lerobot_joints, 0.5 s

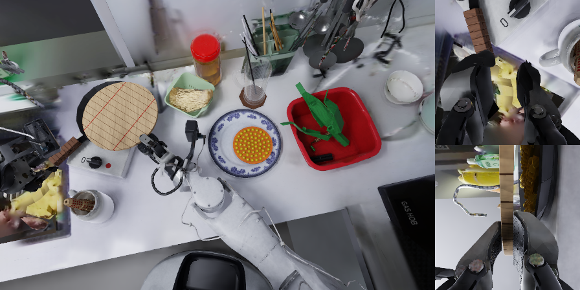R joints -52 -91 28 -64 25 -5 3, 461 239 94, 55 84 -5, -3 -5 -100, 9. L joints 52 31 -44 -131 12 -17 -32, 327 399 210, 45 -11 -89, -68 -68 -26, 17. Camera 218 -6 841, 32 5 -95, 16 -99 0
{"right_j1.pos": -51.9, "right_j2.pos": -90.5, "right_j3.pos": 27.6, "right_j4.pos": -64.3, "right_j5.pos": 25.3, "right_j6.pos": -5.2, "right_j7.pos": 3.1, "right_grip.pos": 8, "left_j1.pos": 51.5, "left_j2.pos": 30.7, "left_j3.pos": -43.8, "left_j4.pos": -130.7, "left_j5.pos": 12.2, "left_j6.pos": -17.2, "left_j7.pos": -32.4, "left_grip.pos": 14}

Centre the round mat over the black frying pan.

{"right_j1.pos": -49.8, "right_j2.pos": -95.8, "right_j3.pos": 27.4, "right_j4.pos": -54.9, "right_j5.pos": 25.1, "right_j6.pos": -9.1, "right_j7.pos": 4.3, "right_grip.pos": 0, "left_j1.pos": 51.5, "left_j2.pos": 30.7, "left_j3.pos": -43.8, "left_j4.pos": -130.7, "left_j5.pos": 12.2, "left_j6.pos": -17.2, "left_j7.pos": -32.4, "left_grip.pos": 14}
